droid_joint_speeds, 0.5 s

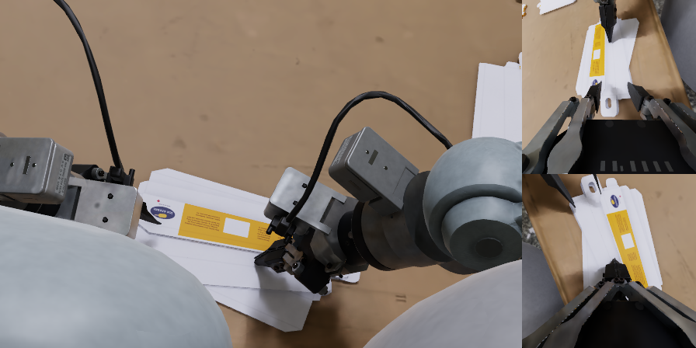R joints 15 67 -97 100 82 -21 19, 346 64 17, 17 44 -88, 93 -36 0, 0. L joints 22 -21 54 -97 -12 -9 24, 340 179 33, 19 -63 -76, -96 6 -29, 45. Camera -50 191 844, 51 -12 -85, 7 -98 18

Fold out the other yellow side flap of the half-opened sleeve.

[0.00, 0.00, 0.00, 0.00, 0.00, 0.00, 0.00, 1.00, -0.11, -0.17, -0.03, 0.19, -0.15, 0.07, 0.27, 0.44]
